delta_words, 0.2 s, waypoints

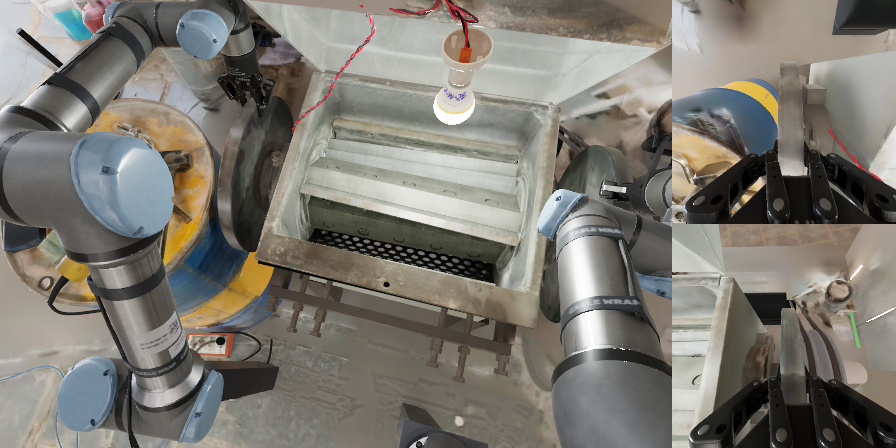R 473 795 316, 10 92 37, 97 0 -26, 34. L -301 813 589, -8 96 -28, 97 0 -26, 36. Camera 891, -11 94 33, 99 12 0

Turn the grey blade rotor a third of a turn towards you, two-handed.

R left 3 near 15 tipaway 3 tipright 1 close 34 L left 3 up 5 near 14 tipaway 4 tipright 1 close 36
